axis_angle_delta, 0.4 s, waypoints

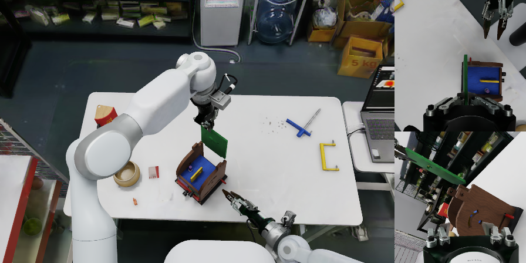R 406 -92 181, 70 65 -28, 16 -53 -84, 62. L 574 -22 335, -8 -12 -99, -78 62 -1, 6. Camera 48 -13 1338, 46 3 -89, 3 -100 -2

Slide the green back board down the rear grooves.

right position: -0.2 1.2 -0.1; rotation: -0.27 0.31 -0.91 1.4; gripper: 6.3
left position: 0.3 0.3 -0.8; rotation: 0.32 0.01 -0.95 2.2; gripper: 0.0
